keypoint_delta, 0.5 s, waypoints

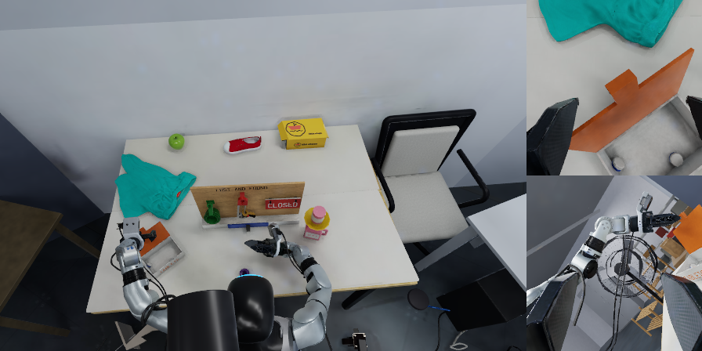R -53 1026 370, -90 -43 -4, -39 77 50, 60. L -450 1027 415, -10 75 66, 99 2 13, 80. Camera 1177, -1 84 55, 100 1 0

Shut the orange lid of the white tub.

R500500500502496498498503502 L508516521506480519497483519
